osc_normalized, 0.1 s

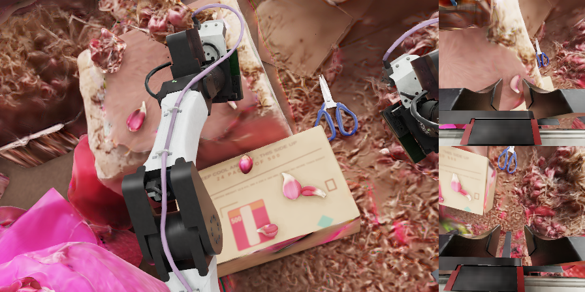R 231 -258 329, 50 2 -87, 2 -100 -1, 58. L 553 -24 324, 54 -37 -76, -57 -82 -1, 49. Camera 2 3 1114, 49 6 -87, -46 -83 -31

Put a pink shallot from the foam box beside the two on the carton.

[0.002, 0.000, 0.001, 0.000, 0.000, 0.000, -0.37, 0.000, 0.000, 0.000, 0.002, 0.005, 0.005, -0.12]
